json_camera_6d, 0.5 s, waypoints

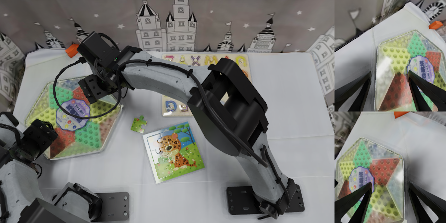R -206 -67 701, -53 15 84, 71 -47 53, 76. L -358 65 654, -21 -29 93, 72 -69 -5, 76. Camera 684, 1 -35 -94
{"right": {"position": [-0.206, -0.067, 0.701], "rotation": [-0.471, -0.871, -0.139, 0.708, -0.468, 0.528], "gripper": 0.076}, "left": {"position": [-0.358, 0.065, 0.654], "rotation": [-0.664, -0.660, -0.351, 0.718, -0.694, -0.055], "gripper": 0.076}}

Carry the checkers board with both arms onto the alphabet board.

{"right": {"position": [-0.200, -0.058, 0.718], "rotation": [-0.476, -0.871, -0.122, 0.719, -0.465, 0.517], "gripper": 0.075}, "left": {"position": [-0.358, 0.071, 0.665], "rotation": [-0.653, -0.663, -0.365, 0.726, -0.685, -0.054], "gripper": 0.075}}
